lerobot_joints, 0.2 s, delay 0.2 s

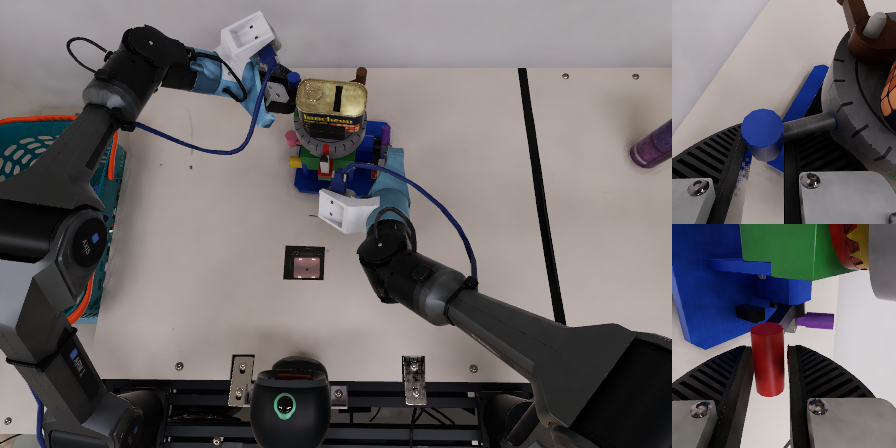R joints 46 100 -49 -80 38 27, 379 -104 76, 76 -8 -65, 64 -7 76, 23. L joints -9 127 -106 -53 56 82, 513 49 115, 28 -71 -65, -92 -39 3, 21. Camera 109 -27 685, 29 1 -96, 1 -100 -1
{"right_j1.pos": 45.7, "right_j2.pos": 100.1, "right_j3.pos": -49.4, "right_j4.pos": -80.3, "right_j5.pos": 38.4, "right_j6.pos": 27.1, "right_grip.pos": 24, "left_j1.pos": -8.5, "left_j2.pos": 127.2, "left_j3.pos": -105.6, "left_j4.pos": -53.3, "left_j5.pos": 56.4, "left_j6.pos": 82.2, "left_grip.pos": 22}

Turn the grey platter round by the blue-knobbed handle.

{"right_j1.pos": 46.1, "right_j2.pos": 102.0, "right_j3.pos": -47.5, "right_j4.pos": -83.7, "right_j5.pos": 38.0, "right_j6.pos": 32.2, "right_grip.pos": 24, "left_j1.pos": -8.4, "left_j2.pos": 127.5, "left_j3.pos": -105.4, "left_j4.pos": -53.5, "left_j5.pos": 56.0, "left_j6.pos": 82.8, "left_grip.pos": 17}
